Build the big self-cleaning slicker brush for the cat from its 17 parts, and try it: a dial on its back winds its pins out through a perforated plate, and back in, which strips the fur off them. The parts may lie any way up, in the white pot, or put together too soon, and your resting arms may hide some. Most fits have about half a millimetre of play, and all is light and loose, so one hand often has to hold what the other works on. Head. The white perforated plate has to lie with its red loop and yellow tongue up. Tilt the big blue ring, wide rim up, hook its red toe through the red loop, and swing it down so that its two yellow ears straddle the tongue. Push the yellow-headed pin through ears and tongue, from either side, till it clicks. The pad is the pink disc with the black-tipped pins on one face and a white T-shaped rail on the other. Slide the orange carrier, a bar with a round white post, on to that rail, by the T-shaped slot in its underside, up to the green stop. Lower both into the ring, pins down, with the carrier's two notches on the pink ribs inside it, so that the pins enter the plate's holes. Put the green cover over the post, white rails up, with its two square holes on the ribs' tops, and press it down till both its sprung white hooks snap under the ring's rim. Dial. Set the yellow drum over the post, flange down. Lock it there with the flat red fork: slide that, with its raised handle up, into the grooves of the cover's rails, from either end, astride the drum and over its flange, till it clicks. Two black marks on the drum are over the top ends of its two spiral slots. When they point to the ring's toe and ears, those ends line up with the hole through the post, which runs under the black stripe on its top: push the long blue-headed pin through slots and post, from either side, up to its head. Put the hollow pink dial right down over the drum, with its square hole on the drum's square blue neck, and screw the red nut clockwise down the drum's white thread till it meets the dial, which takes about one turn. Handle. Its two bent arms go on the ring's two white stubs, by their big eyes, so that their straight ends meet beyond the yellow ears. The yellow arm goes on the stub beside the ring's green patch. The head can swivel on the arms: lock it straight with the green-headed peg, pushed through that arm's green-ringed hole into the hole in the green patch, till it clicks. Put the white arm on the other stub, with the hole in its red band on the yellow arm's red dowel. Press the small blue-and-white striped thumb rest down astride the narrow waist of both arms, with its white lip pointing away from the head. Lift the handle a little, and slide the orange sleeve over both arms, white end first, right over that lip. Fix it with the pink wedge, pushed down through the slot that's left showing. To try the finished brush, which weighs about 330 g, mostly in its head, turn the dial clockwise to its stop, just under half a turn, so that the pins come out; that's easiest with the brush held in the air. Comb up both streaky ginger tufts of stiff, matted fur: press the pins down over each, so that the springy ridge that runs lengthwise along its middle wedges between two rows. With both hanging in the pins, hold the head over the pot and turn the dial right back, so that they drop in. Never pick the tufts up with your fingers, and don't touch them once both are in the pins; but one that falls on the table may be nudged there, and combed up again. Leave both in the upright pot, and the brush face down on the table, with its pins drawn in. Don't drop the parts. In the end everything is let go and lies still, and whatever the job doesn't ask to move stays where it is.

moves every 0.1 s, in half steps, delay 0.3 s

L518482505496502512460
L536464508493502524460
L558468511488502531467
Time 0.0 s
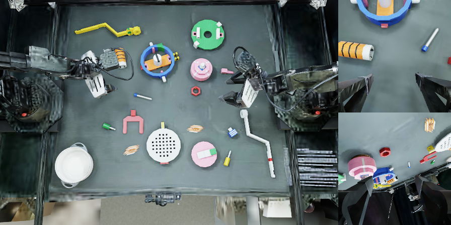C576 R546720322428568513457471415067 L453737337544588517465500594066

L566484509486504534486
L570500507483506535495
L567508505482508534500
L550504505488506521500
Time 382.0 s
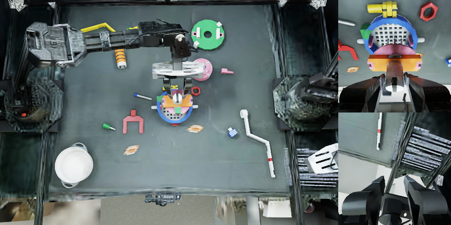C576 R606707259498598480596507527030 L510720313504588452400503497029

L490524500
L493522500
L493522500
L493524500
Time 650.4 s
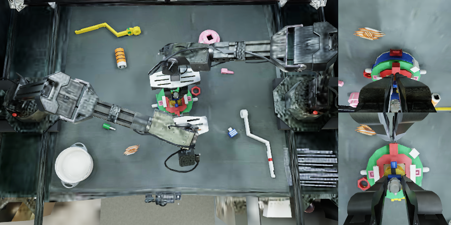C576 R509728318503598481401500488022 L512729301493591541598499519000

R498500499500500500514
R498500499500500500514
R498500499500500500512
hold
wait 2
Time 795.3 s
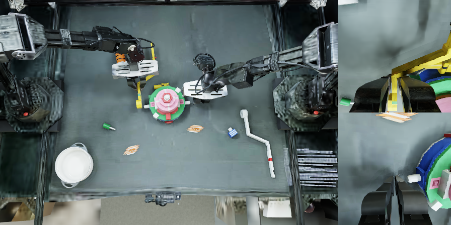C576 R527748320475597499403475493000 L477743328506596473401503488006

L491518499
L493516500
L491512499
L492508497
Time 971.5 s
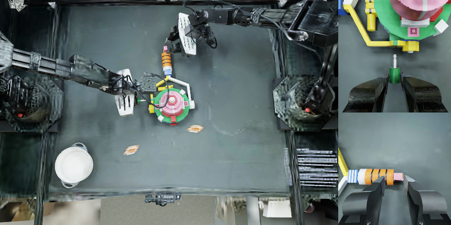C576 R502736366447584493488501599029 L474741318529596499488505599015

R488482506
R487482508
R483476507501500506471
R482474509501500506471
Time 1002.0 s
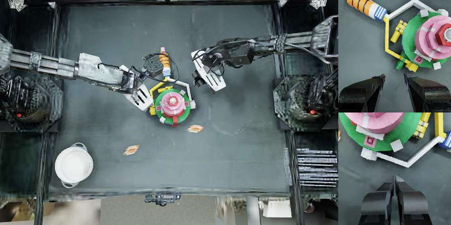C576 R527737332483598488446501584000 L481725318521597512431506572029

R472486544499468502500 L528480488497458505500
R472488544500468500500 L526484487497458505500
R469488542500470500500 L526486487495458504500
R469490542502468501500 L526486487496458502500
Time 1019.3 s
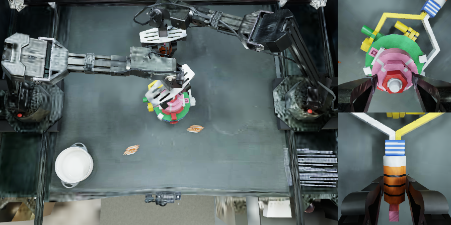C576 R499735358503598481401500485031 L506718312503600500413503451051

L507498505498622499490
L507500507499620497490
L508500506499620497490
L508500506499608497490
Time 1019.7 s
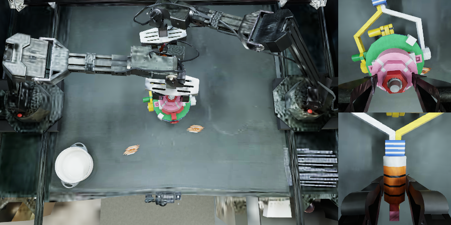C576 R499735358503598481401500485032 L505717312503600498404503528051

L509498504501598498490
L509498501501582498490
L509498501499568497490
R502502497 L511500502499556497490
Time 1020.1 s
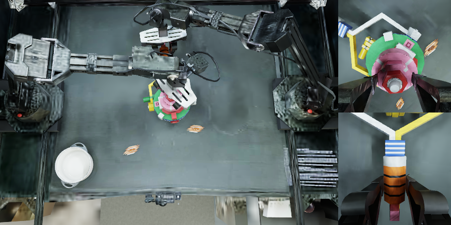C576 R500735358503598481401500485032 L504717313502600497445503583051

L512500501499548497490
L512500501499542497490
L510500500499538497490
L511498498501536496490
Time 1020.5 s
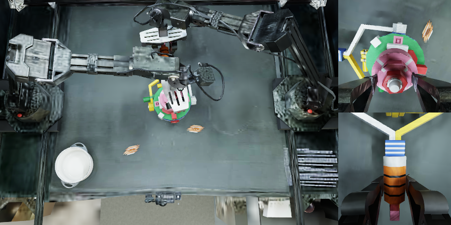C576 R500735358503598481401500485032 L504717314500600497480503598051

L509500497499534497490
L511500498499532497490
L509500497499532497490
L510500500499530497490
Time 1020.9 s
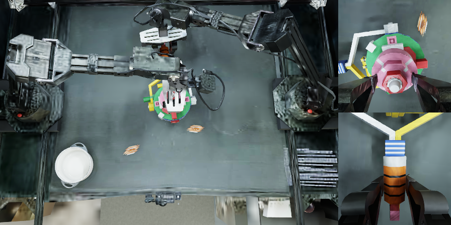C576 R500736358503598481401500485032 L504717314500600497502503600051

L510498500501530496490
L510498500501532496490
R497500498 L500500500500500500490
R498500496 L500500500500500500490
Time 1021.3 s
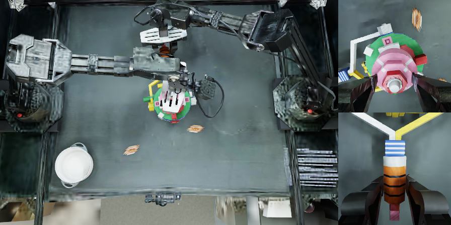C576 R500736358503598481401500486032 L504717314499600497517503599051

R496500495
R498500496
R498500496
R499500494500496500530
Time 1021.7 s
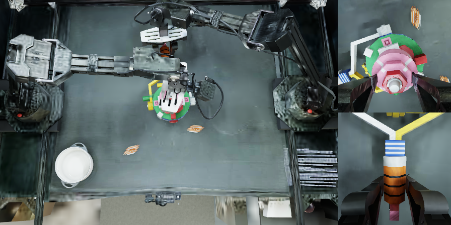C576 R500736359503598481401500486032 L504717314499600497519503598051

R498500496500496500530
R498500496500498500525
R498500499500500500506
hold
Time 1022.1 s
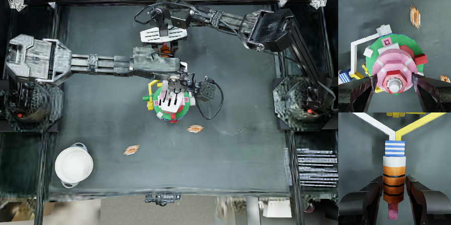C576 R500736358503598481401500485054 L504717314499600497521503598051

R501498503
R499498504
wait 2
R499476509
R499454516
R497436518502502501500
R498428523
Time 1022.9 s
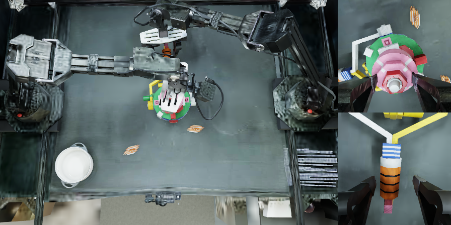C576 R500735358503598480401500484060 L504717314499600497521503598051

R521434522510498507500
R542438520516492509500
R561458510522484510500 L511500491500504500490
R570478500523480509500 L523502482502508501490
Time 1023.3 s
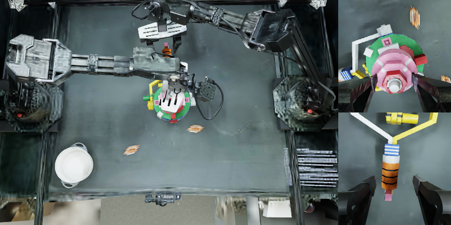C576 R500725358503598482402500482060 L504717314499600497521503598051

R574490495523478509500 L534500472502512501490
R573494490523476509500 L537498465502516501490
R571496488523476509500 L538498463500518500490
R572500487523476509500 L537498467501516498490
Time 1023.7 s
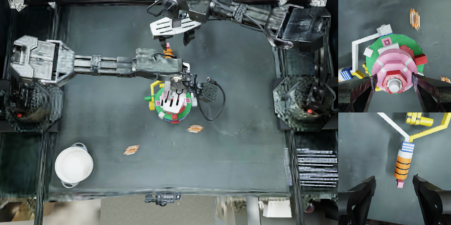C576 R512718359497600495405496470060 L507717313498600498522503597051

R572500487523476509500 L536498469501516498490
R574502488523476506500 L536496469503516499490
R568502489521476505500 L535496471502514501490
R558504489517480504500 L530496470501514498490
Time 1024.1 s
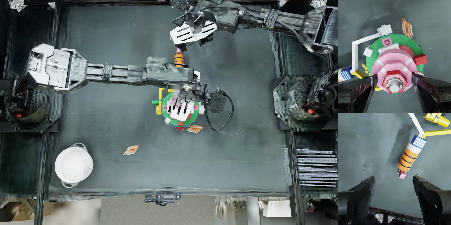C576 R524715357490599508410494456060 L513718308498600498531503595051

R549510492513484502500 L523494477501512498490
R529514496509490501500 L517494485501508498490
R524514497507492500500 L514492487501506498490
R522516496507492497500 L514494487501506498490
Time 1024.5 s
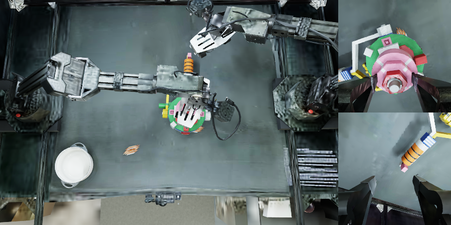C576 R535712355483597518417496444060 L518718304497600499537502593051

R522516496507492497500 L514492487501506498490
R518514498505494496500 L510492485501508498490
R516516499504494498500 L509492487501508498490
R514516497502496497500 L508492488501506498490
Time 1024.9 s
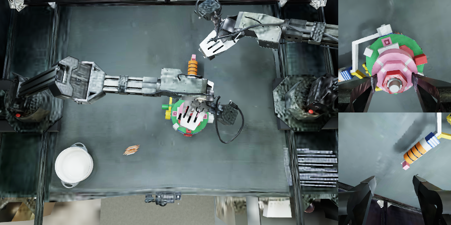C576 R539712354480595522420497440060 L520719303497600499538502592051

R513518499502496497500 L508492488
R511518498502494497500 L507494490
R512518501503494495500 L507492490501506498490
R507518500 L506490492
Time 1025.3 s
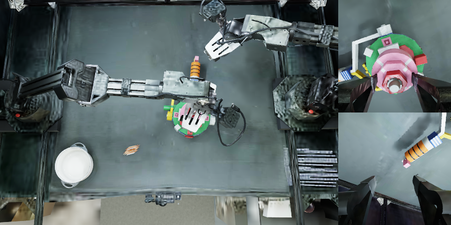C576 R541711353478594524422497438060 L521719302497600499540502592051

R503518499 L504490491
R503520499 L503492495
R502520501 L502492494
R500520500 L502494494
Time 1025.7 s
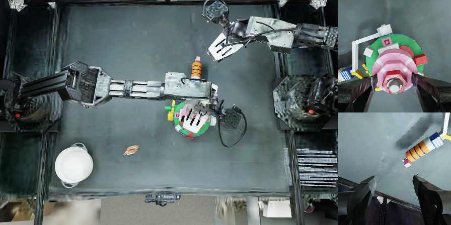C576 R542711353477594525423498436060 L522719301496600500541502591051

R500520500 L502490497
R502520501 L502492494
R502520501 L502492494
R501520503 L502492494
R499518502 L502492494
R501520503 L502490494
R499518502 L502490494
R499518502 L502492494
R499520502 L502492494
R499518502 L502492497
R502520501 L502492494
R502520501 L502490494
R499520502 L502492494
R499520502 L502490494
R499520502 L502492494
R499518502 L502492494
R499518502 L502492494
R499518502 L502492497
R500520500 L502492494
R501518503 L502492494
R499520502 L502496494
R500520500 L502500494
R502520501 L500502493
R499518502 L497502493
R499520502 L497502493
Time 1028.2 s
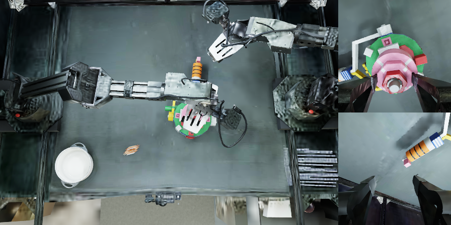C576 R543711353477594525423498436060 L522719301497600500541502591051

R499520502 L496496492
R499518502 L498494492
R499520502 L499492494
R499518502 L497490493
